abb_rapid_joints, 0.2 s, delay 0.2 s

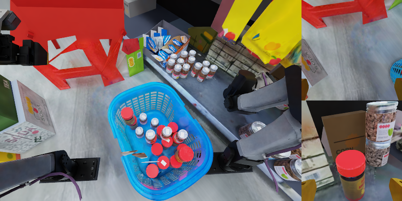R joints -12 100 25 58 62 19, 294 -520 239, 26 -96 -14, -97 -25 -7, 80. L joints 12 77 98 -83 6 11, 277 350 435, 47 0 -88, -2 -100 -1, 93. Camera -13 8 694, 49 -4 -87, -4 -100 2
T_ROB_R: MoveAbsJ [-11.8,100.1,24.7,58.2,62.4,19.2], vmax, fine, tool0;
T_ROB_R: g_MoveTo 79.7;
T_ROB_L: MoveAbsJ [11.6,77.1,98.0,-83.1,5.5,11.3], vmax, fine, tool0;
T_ROB_L: g_MoveTo 93.0;

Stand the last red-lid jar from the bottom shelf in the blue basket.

T_ROB_R: MoveAbsJ [-12.1,101.1,25.1,54.4,60.9,18.3], vmax, fine, tool0;
T_ROB_R: g_MoveTo 79.9;
